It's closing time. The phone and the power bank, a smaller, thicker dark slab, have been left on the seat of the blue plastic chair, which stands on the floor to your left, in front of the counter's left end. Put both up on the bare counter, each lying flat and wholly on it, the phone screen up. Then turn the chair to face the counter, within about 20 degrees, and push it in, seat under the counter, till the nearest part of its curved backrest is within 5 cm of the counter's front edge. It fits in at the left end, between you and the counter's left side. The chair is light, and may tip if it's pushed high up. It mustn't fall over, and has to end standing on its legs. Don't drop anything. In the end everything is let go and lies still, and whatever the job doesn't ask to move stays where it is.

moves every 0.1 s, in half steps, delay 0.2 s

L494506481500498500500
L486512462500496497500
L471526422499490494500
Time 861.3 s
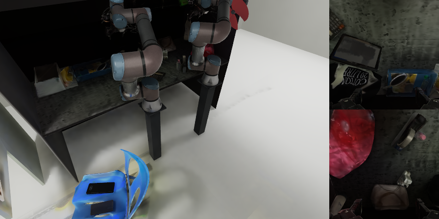C545 R564629663473588540417500444088 L414629565474588541416500446088

L458538388499486492500
L445550351498480489500
L437558325499476487500
L433564307499474487500
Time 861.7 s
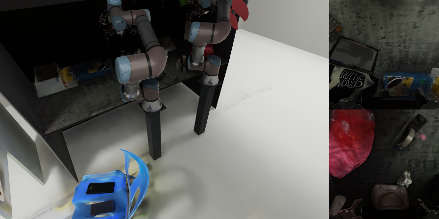C545 R564629663473588540417500444088 L411631557474588539418501443088

L432568299501474486500
L436570292501474486500
L441572289501474486500
L451576286499474487500
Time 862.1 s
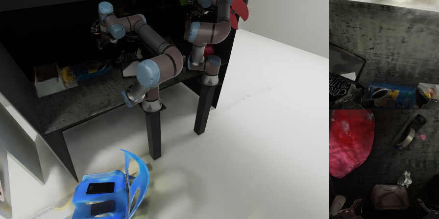C545 R564629663473588540417500444088 L403639535475590536424505435088

L459578284499476487500
L469580284499474487500
L476582282499472484500
L483584282499470484500
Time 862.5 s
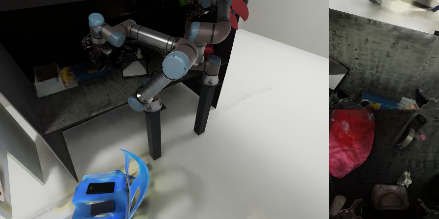C545 R564629663473588540417500444088 L396648510477591533432509427088

L491586282500470483500
L498588283500470483500
L503588282499470484500
L508588283499472484500
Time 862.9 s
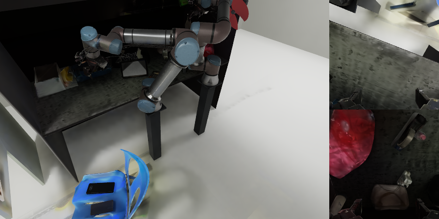C545 R564629663473588540417500444088 L393658484479593530442513419088

L512586283499472487500
L515586283501472486500
L518588283501472486500
L518588283499472484500
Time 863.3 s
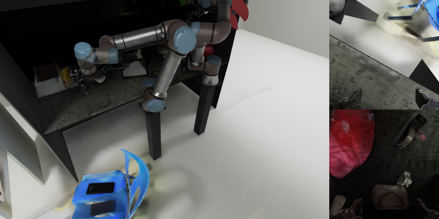C545 R564629663473588540417500444088 L394668458482595527453516413088

L518590283498472486500
L517594284498472486500
L515598286498472486500
L515608290498472486500
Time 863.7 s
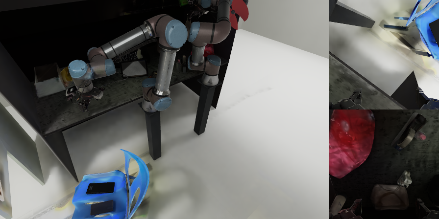C545 R564629663473588540417500444088 L396679432485596525465518408088

L514614295499472484500
L512624301499472484500
L510632304499472484500
L507642312498474486500
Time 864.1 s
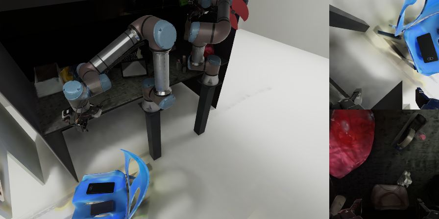C545 R564629663473588540417500444088 L397691408488597523477519405088

L506650316499476487500
L503658326498478489500
L501666332498478489500
L500674341498478489500
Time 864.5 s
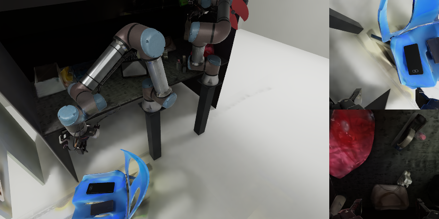C545 R564629663473588540417500444088 L398708385491597521489520403088

L498682350498480489500
L495688358498480489500
L495692365498480489500
L494696369498480489500
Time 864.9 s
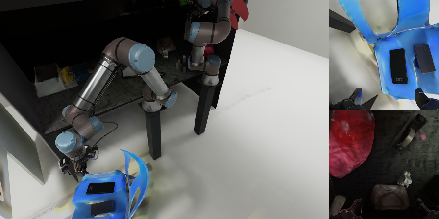C545 R564629663473588540417500444088 L398728366494598520498520402088

L493698371498480489500
L494694376500480490500
L493688381500480490500
L494668394499482492500
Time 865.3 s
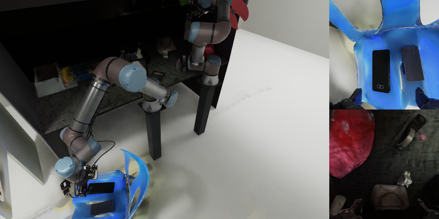C545 R564629663473588540417500444088 L397751350497598519507519402088

L494648406499484492500
L497618426499488494500
L497592443499492494500
L500560463500494497500
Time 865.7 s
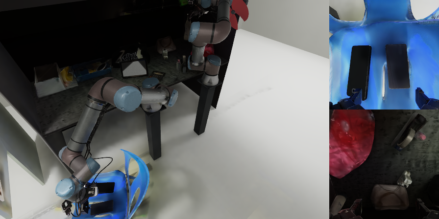C545 R564629663473588540417500444088 L396771337500598519515518403088

L501536478
L501520488
L502510494
L501506496
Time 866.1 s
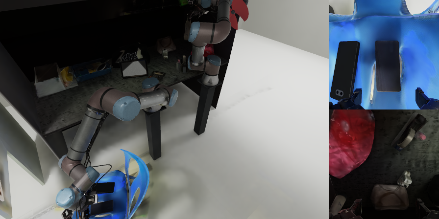C545 R564629663473588540417500444088 L395780332500598518518518403088

L501504496
hold
hold
hold
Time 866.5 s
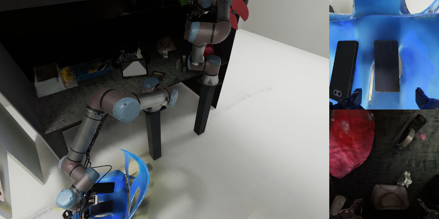C545 R564629663473588540417500444088 L395781331500598518518518403088

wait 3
L506508505497500498500
L511516508495500496500
L523534517490500493500
L531548522485500489500
L538558526479500487500
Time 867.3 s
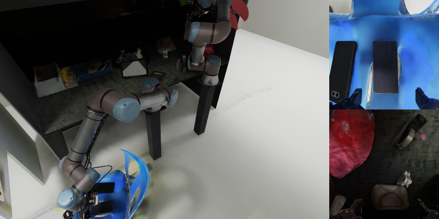C545 R564629663473588540417500444088 L396782331501598517519517403088

L543566526478500486500
L539562524478500486500
L535558523479500487500
L527554520486500492500
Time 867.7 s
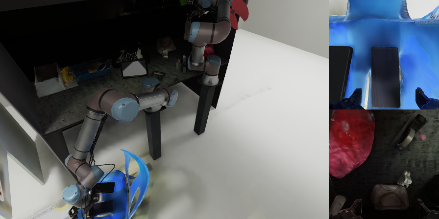C545 R564629663473588540417500444088 L401789333506599510520509402088

L523552517492500494500
L515544511
L510538507
L505534506
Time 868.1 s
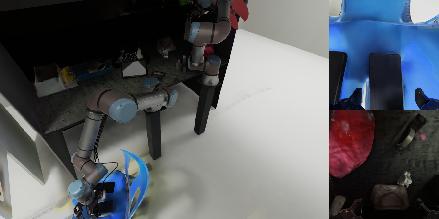C545 R564629663473588540417500444088 L404795335510599503520501402088

L504532505
L500522503500500500465
L499514502500500500465
L499508502500500500465
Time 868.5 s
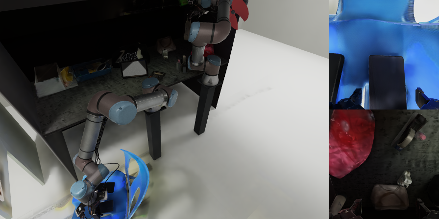C545 R564629663473588540417500444088 L405799336510599503520501402088

L499504502
L500502500500500500480
L499498502500500500490
L499498502500500500490
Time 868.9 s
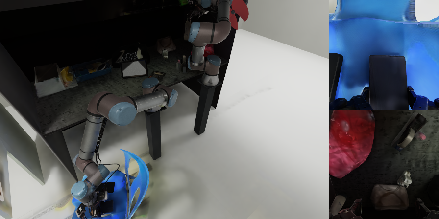C545 R564629663473588540417500444088 L405801336511599503520501402063

L499498502500500500490
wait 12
L498480499
L497460498
L493420502
L491386509
L489350529499508502490
L487326548499518502490
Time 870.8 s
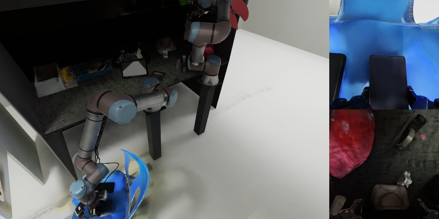C545 R564629663473588540417500444088 L405796336510599503520501402063

L489312566500524503490
L491304580500530503490
L492302588500532503490
L493300594500534503490
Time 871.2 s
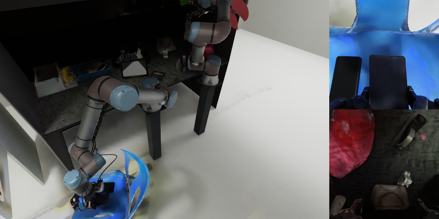C545 R564629663473588540417500444088 L403776341510599502515501401063

L494300597500534503490
L492302598502534501490
L491306607502534501490
L491310615502534501490
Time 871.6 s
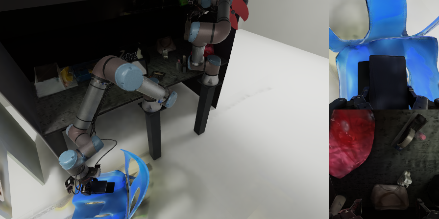C545 R564629663473588540417500444088 L402752351509600501501501400063

L490320629502536504490
L490330639502536504490
L488346655502538504490
L487358667502538504490
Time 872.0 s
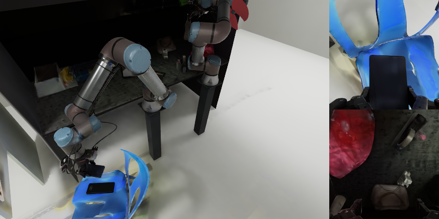C545 R564629663473588540417500444088 L400728365508600500487501401063

L487378681500540503490
L484394691500540503490
L484416701500540503490
L484432709502540501490
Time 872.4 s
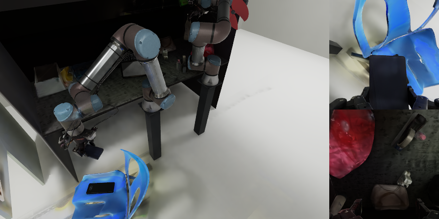C545 R564629663473588540417500444088 L398710384506600500471502404063

L485452714503538502490
L484466719503536502490
L483482720503536502490
L483492720500534503490
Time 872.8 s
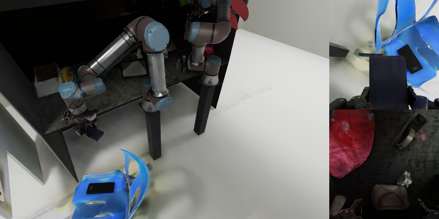C545 R564629663473588540417500444088 L396701409505600499456502410063

L483500720500536503490
L483504720500536503490
L484510721500538503490
L483514723500538503490
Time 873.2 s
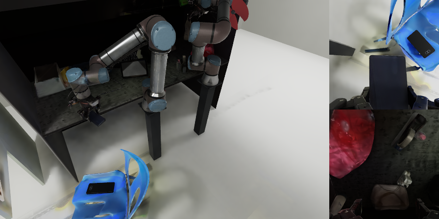C545 R564629663473588540417500444088 L393699435503600499443501418063

L484518721502536501490
L483522720502532501490
L483530720502526501490
L483536720502522501490
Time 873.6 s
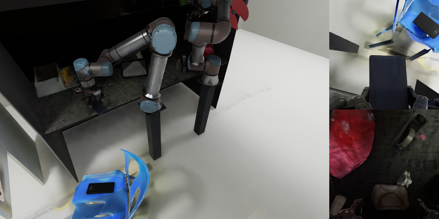C545 R564629663473588540417500444088 L391700462502600499431501428063

L482550717502518501490
L485560714502516501490
L486570703502516501490
L486576693500516500490
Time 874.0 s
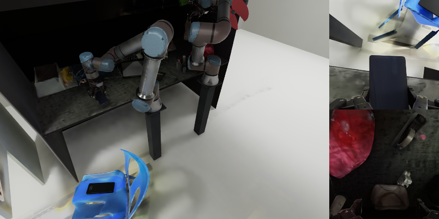C545 R564629663473588540417500444088 L388704488501600500424501435063

L489582658500514500490
L492586626500510500490
L496580584500506500490
L498572550
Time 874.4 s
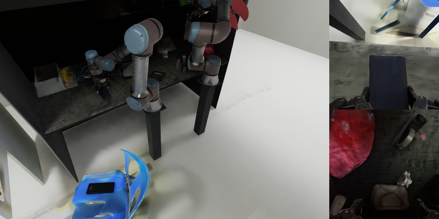C545 R564629663473588540417500444088 L386713511501600500420501440063

L500552527
L501534513
L501520506
L502512501
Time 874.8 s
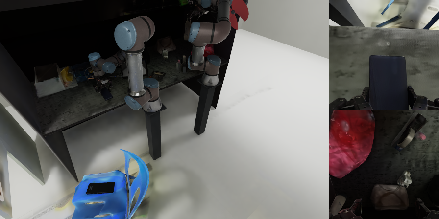C545 R564629663473588540417500444088 L385721519500600500419501442063

L503506500
L501502498
hold
hold
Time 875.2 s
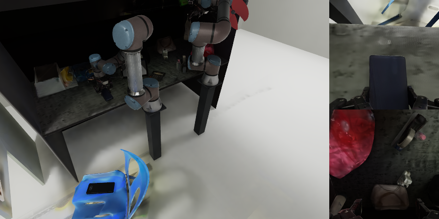C545 R564629663473588540417500444088 L385723520501600500419501442063

hold
L500510500
L500524500
L500534500
L500540500
L500540500
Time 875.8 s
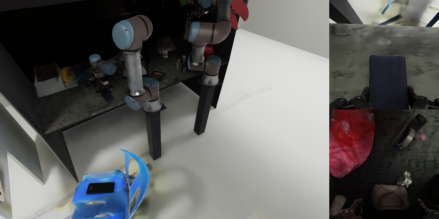C545 R564629663473588540417500444088 L386724520501600500419501442063

L500536500
L500530500
L500524500
L501516498498500499518
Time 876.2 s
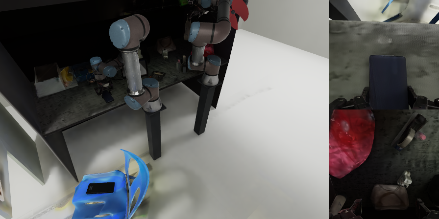C545 R564629663473588540417500444088 L386728520501600500419501442063

L501510498498500499518
L501506498498500499518
L500504500498500499518
L500502500500500500508
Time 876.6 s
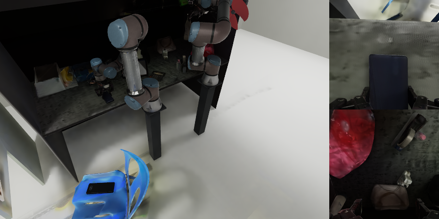C545 R564629663473588540417500444088 L386731520501600500419501442068

hold
hold
hold
hold
hold
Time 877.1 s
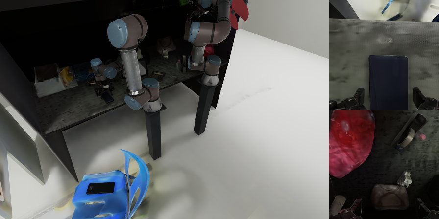C545 R564629663473588540417500444088 L386731519501600500419501442081

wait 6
L500480500
L500460500
L498426479497498500507
L497398460499494502507
L497386413495486504507
L496382373494478505507
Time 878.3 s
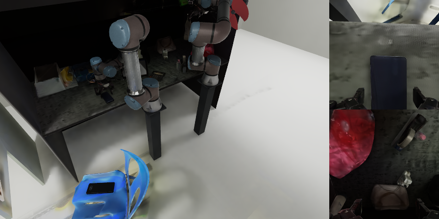C545 R564629663473588540417500444088 L386727519501600500419501442081

L496392339494474505500
L497402314492472507500
L498420300494472505500
L497434290491470506500
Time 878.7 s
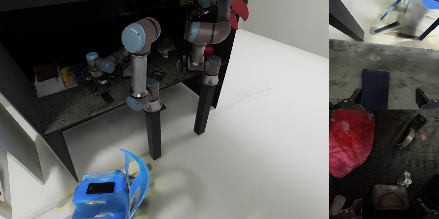C545 R564629663473588540417500444088 L385714506500600498423498436088

L498450283491468506500
L497460280490464507500
L499472278490462507500
L500478277490462507500
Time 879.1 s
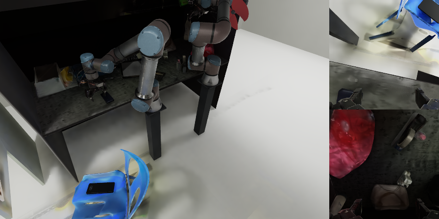C545 R564629663473588540417500444088 L385705481498600494432494427088

L498488276490462507500
L499494274491464506500
L498510276491464506500
L498522276491464506500
